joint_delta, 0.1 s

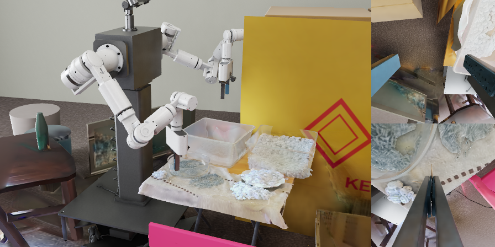R joints -52 83 35 -100 37 114 21, 287 -167 68, -1 -1 -100, 68 -73 0, 0. L joints 28 62 -58 -96 117 -133 135, 339 429 246, -1 0 -100, 3 -100 0, 94. Camera 906 -1739 890, -32 88 -34, 94 34 0

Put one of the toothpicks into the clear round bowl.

R509508507487508520511499
